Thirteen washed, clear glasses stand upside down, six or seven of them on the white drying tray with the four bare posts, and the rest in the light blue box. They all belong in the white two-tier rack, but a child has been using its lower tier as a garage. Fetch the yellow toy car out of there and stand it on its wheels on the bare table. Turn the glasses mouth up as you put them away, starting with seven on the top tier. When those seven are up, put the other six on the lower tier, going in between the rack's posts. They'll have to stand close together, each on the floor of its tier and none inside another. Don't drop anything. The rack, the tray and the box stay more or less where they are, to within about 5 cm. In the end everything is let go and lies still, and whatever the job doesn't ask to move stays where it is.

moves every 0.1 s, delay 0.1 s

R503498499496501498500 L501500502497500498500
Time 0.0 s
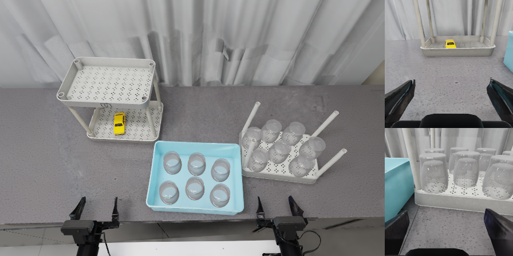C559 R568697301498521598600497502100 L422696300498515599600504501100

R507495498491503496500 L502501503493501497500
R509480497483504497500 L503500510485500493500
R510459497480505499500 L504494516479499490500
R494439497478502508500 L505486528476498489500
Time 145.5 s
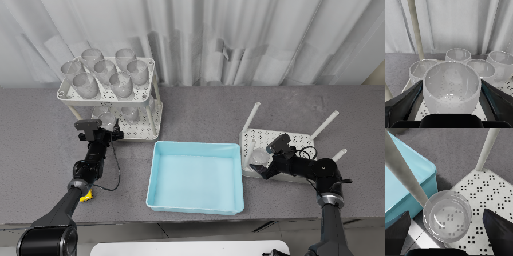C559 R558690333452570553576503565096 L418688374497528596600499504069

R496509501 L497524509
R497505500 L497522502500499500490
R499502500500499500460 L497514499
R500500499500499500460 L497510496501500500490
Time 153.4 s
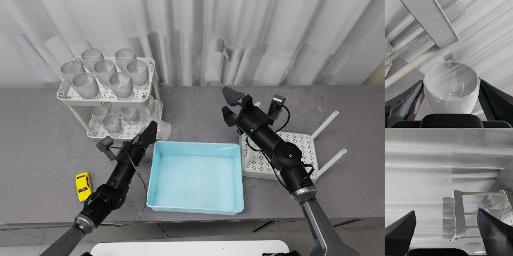C559 R520623355443501582507600504081 L457659345531503595573434479070

R490464507509500505500 L438547512502488560490
R491480509505500504500 L454557517498493554490
R493494512 L469565518494498548490
R497506513 L485557515493501534490
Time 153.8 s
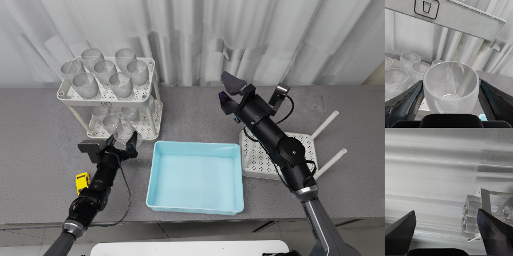C559 R517612354441491580502599513081 L441674349518520596597482486070

R499511512497502501500 L493543511494502523490
R501514512497502500500 L498522507498502511490
R501514512497502500500 L501510505500501504490
R501515512496502500500 L501504503
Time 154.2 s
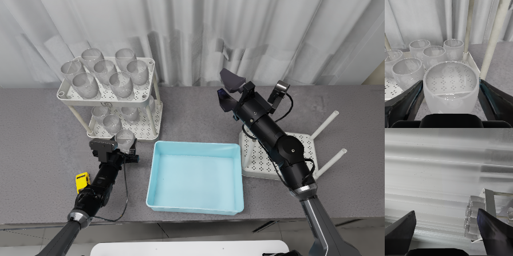C559 R516611355441489580502599514081 L439684350516530594599500484070

R501515511496502500500 L502503502
R501513509496501500500 L502502502
R500509505 L502502503
R500506502 L502501502
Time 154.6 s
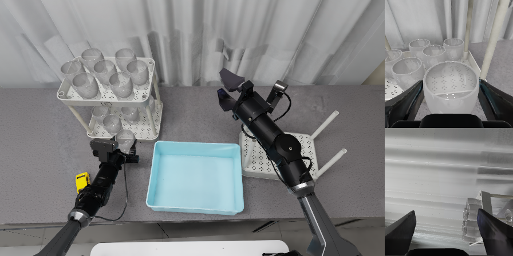C559 R517614357443492581502599511081 L439685351516529594599501483070

R501503501
hold
hold
hold
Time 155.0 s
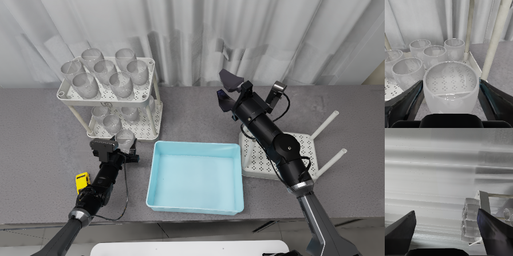C559 R517615357443493582502599510081 L438685351515528595599500484070

hold
hold
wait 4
L501497509501500500490
L502494517502500500490
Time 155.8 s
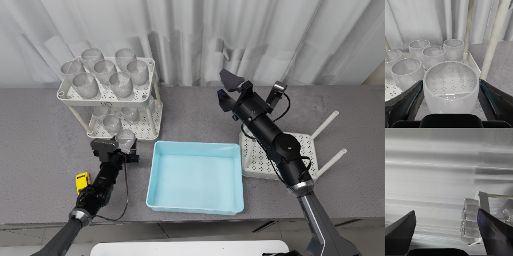C559 R517615357443493582502599510081 L439685351516529595599500484070

L506488535504500499490
L509482548506500499490
L510488550506501499490
L510496545505501499490
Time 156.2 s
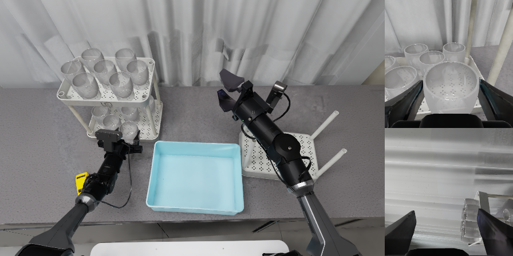C559 R517615357443493582502599510081 L441686366516527595599500484070

L508509532502501500490
L506516522500501500490
L504518511
L502516505
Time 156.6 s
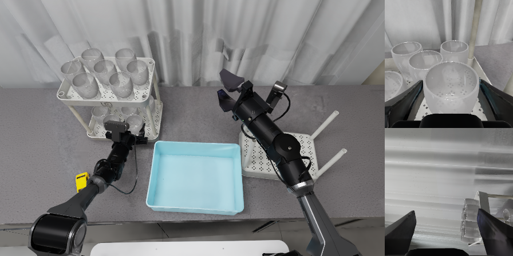C559 R517615357443493582502599510081 L443696373516530594599500483070

L502508502503500500490
L501504500
L500502498500500500514
L499502497499500500514
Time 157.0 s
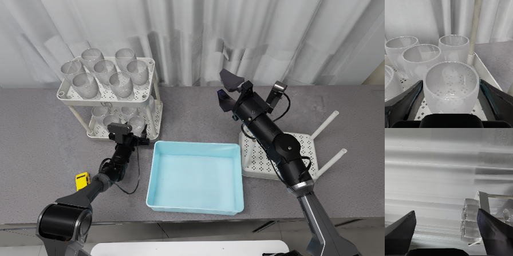C559 R517615357443493582502599510081 L443698375517526595599500483073

L499502496498500500509
L499503496
L499503496
L499503496
L497508488494500501500
L495513481490500502500
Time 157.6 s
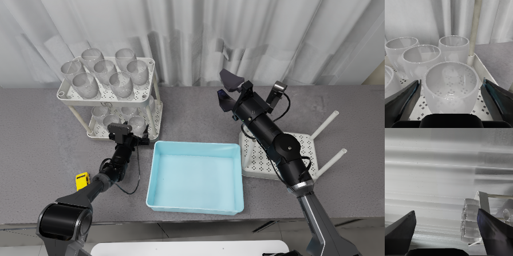C559 R517615357443493582502599510081 L443698374516527595599500483082

L490505471492499501500
L485495465495499500500
L483480457
L481472451499498499500
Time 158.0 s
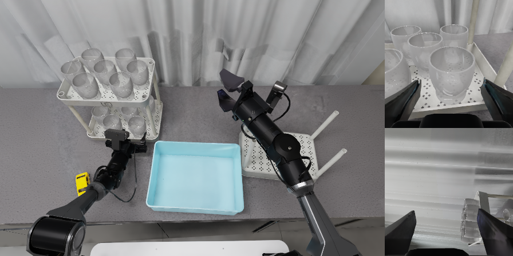C559 R517615357443493582502599510081 L440697363516533593599499483082

L486463446502498500500
L490459444504499500500
L494468457504500500500
L497479470503500500500
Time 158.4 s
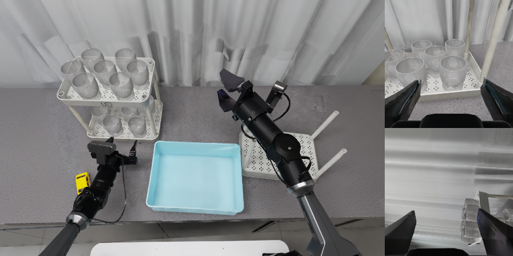C559 R517615357443493582502599510081 L437679344516524596599501483082

L498496485
L498506494
L499511500496499500500
L499512501496499500500
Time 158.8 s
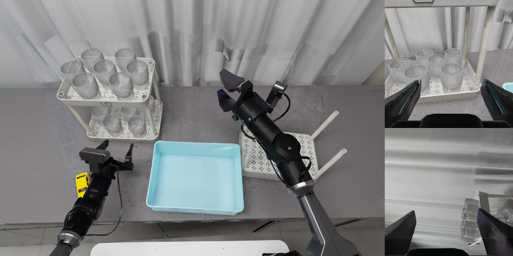C559 R517615357443493582502599510081 L437676341516521596599501484082

L500511501496499500500
L500511501496500500500
L500510501496500500500
L500508502
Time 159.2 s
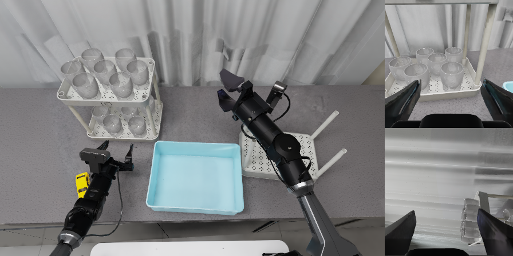C559 R517615357443493582502599510081 L437677341516523596599500484082

L499507502
L499504502
hold
hold
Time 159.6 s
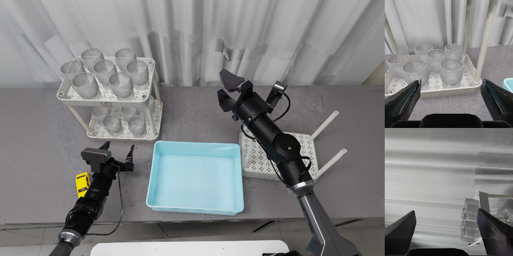C559 R517615357443493582502599510081 L437679341516525596599500484082

hold
hold
hold
hold
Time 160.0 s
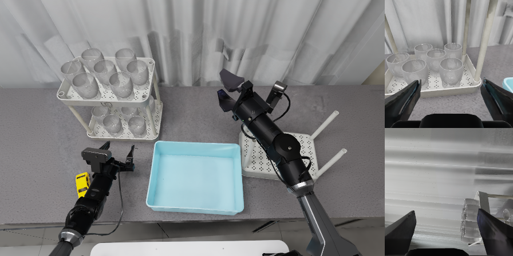C559 R517615357443493582502599510081 L437679341516525595599500484082

hold
hold
hold
hold
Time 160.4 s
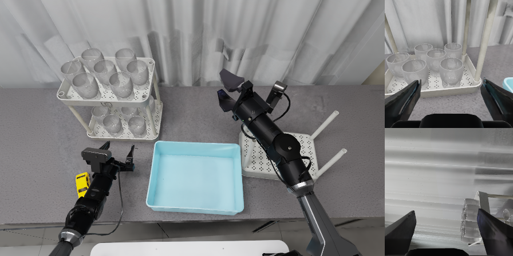C559 R517615357443493582502599510081 L437679341516525595599500484082

hold
hold
hold
hold
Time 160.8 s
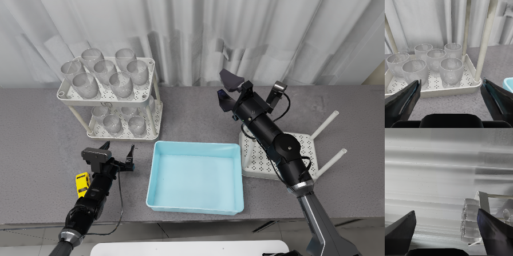C559 R517615357443493582502599510081 L437679341516525595599500484082

hold
hold
hold
hold
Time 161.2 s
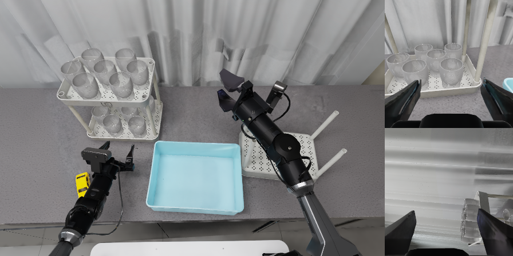C559 R517615357443493582502599510081 L437679341516525595599500484082

done
